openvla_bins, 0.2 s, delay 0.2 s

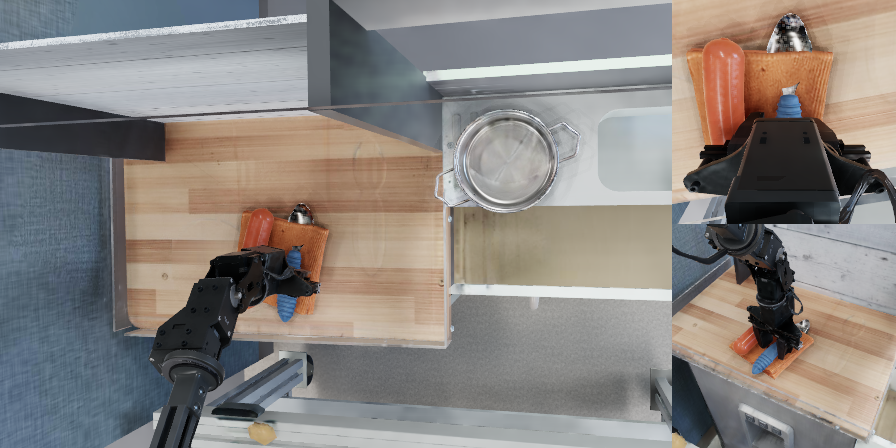R -55 57 754, 31 -4 95, 94 19 -29, 33. Camera 719, -30 4 -95

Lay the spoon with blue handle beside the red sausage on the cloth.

115 135 101 127 128 129 255
